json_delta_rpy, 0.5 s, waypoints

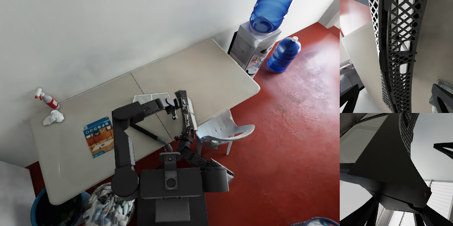R 393 -159 129, 91 -41 8, 17 54 83, 44. L 546 -85 169, 20 -61 -76, -8 77 -64, 96. Camera -113 2 1361, 46 -1 -89, -5 -100 -1

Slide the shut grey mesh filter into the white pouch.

{"right": {"position": {"x": -0.1, "y": 0.0, "z": -0.1}, "rotation": {"roll": 0.0, "pitch": 0.1, "yaw": 0.0}, "grip": 0.00}, "left": {"position": {"x": 9.9, "y": -50.3, "z": -59.7}, "rotation": {"roll": 0.0, "pitch": 0.1, "yaw": -0.8}, "grip": 1.00}}
